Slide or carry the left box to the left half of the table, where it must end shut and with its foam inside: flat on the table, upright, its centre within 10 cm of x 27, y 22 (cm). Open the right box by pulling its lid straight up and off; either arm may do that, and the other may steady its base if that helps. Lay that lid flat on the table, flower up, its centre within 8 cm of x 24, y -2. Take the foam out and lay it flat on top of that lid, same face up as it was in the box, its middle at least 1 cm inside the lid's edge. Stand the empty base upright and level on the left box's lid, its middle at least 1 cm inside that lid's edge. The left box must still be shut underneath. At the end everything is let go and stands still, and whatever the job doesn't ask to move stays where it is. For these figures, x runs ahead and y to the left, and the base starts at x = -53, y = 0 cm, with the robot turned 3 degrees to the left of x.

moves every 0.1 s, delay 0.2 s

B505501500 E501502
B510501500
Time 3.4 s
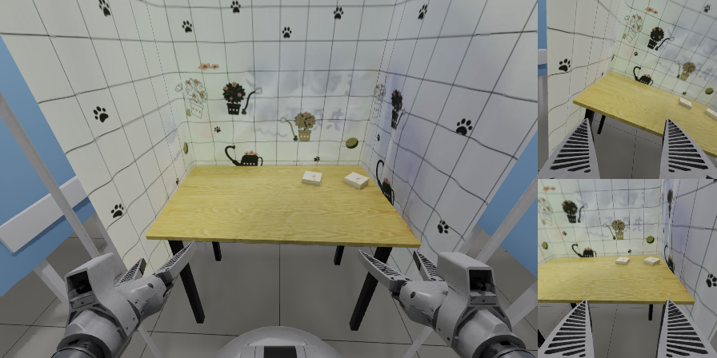C531 R567604333496534594600506502119e549561176 L438603337499540591594470514118e458563175 E500530

B515502500
B519503500
B521503500
B521503500
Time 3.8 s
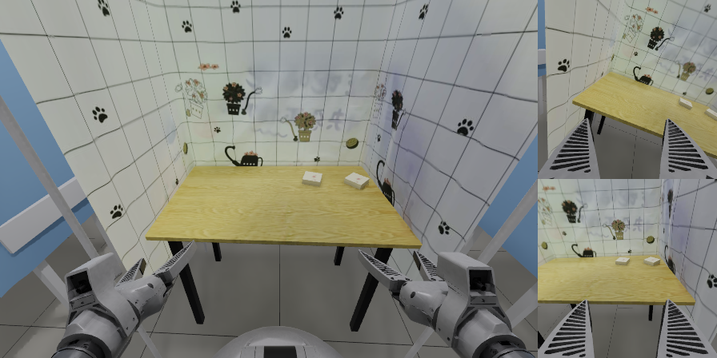C531 R569605331497534594600506501119e549563174 L440604336500540591594470513118e458564175 E500530

B522503500
B522504500
B522504500
B522504500
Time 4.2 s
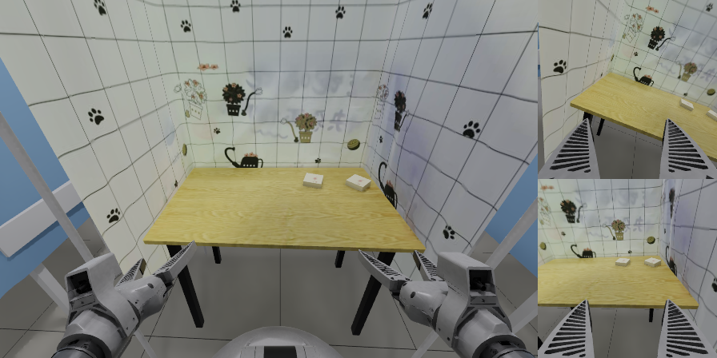C532 R569604333496534594600506502119e551561176 L440603337499540591594470514118e460563176 E500530

B522504500
B522504500
B522504500
B521504500
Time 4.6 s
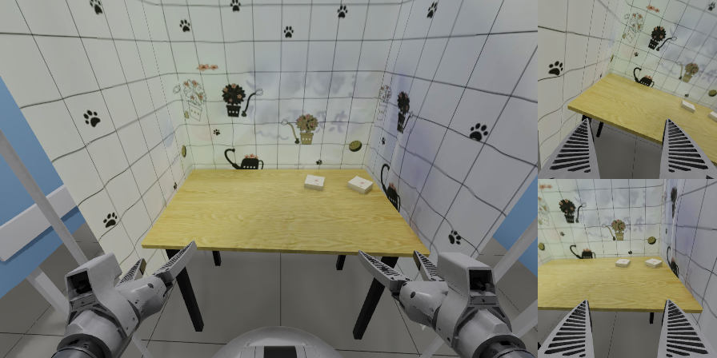C532 R571605336496534594600506502119e554563178 L442605339499540591594470515118e462565178 E500530

B521504500
B521503500
B522503500
B522503500
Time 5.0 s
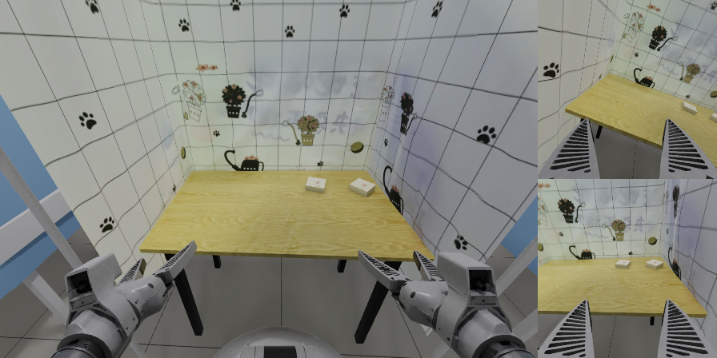C532 R571604329496534594600506502119e553562172 L442604333499540591594470514118e462564172 E500530

B522504500
B522504500
B522504500
B522504500
